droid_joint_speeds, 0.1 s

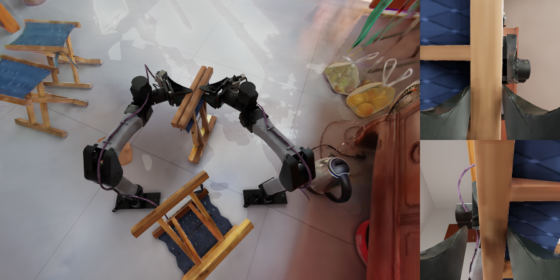R joints 25 84 69 14 -27 91, 361 -19 374, 61 79 -2, -3 0 -100, 46. L joints -17 90 73 16 51 -90, 361 38 364, 37 -93 -2, 3 -1 100, 34. Camera -182 -21 990, 46 -3 -89, -3 -100 1

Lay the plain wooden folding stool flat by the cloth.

[-0.01, 0.00, -0.01, 0.02, -0.01, -0.04, 0.08, 0.00, 0.00, 0.06, -0.08, 0.00, 0.05, 1.00]
